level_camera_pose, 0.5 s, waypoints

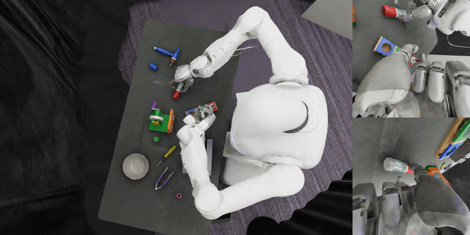R 13 1368 454, -14 94 -31, 91 0 -41, 41, tips -53 -64 200, -52 -115 198, -28 -72 101, -7 -73 95, 13 -82 86. L 137 1266 324, -11 33 94, 98 -11 15, 18, tips -45 76 193, -44 102 192, -26 75 101, -7 77 96, 12 80 85. Camera 1402, 0 98 21, 100 0 0
R503842364486594469591500459041t500500500i500500500m500500500r500500500l500500500 L534816331489533594598489515018t500500500i500500500m500500500r500500500l500500500

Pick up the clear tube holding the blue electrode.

R503847363486594469591500460044 L534816331489533594598489515020t500501500
